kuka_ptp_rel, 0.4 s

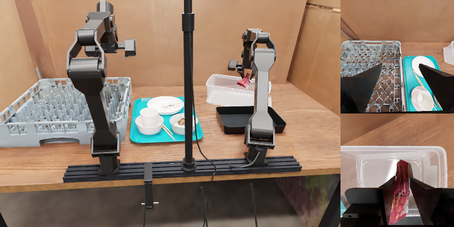R joints -14 130 123 -63 5 13, 498 -391 135, 29 -17 -94, -47 -88 1, 25. L joints 0 71 75 -44 1 1, 358 245 302, 77 -2 -64, -2 -100 0, 86. Camera -611 104 556, 87 -8 -48, -9 -100 0

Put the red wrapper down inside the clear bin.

R: PTP_REL {A1 -0.21, A2 2.11, A3 -13.34, A4 15.41, A5 -0.05, A6 -0.15}
R: GRIP(0.0)
L: GRIP(86.0)
